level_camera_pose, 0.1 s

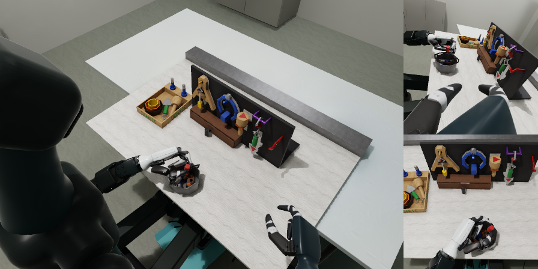R 186 685 306, -46 33 83, 80 -26 54, 25, tips -6 69 200, 0 113 197, -12 80 139, -35 88 135, -57 99 133. L -44 795 504, 73 -1 -69, 66 -28 70, 13, tips -15 90 186, -7 157 172, 5 111 123, 28 117 119, 51 127 115. Camera 942, 0 77 63, 100 0 0
R546671327454533583580474554025t500500500i500500500m500500500r500500500l500500500 L489699376573499431566472570013t500500500i500500500m500500500r500500500l500500500

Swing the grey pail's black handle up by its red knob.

R546671327454533583580474554029 L488698378573490432564474573000t500499500
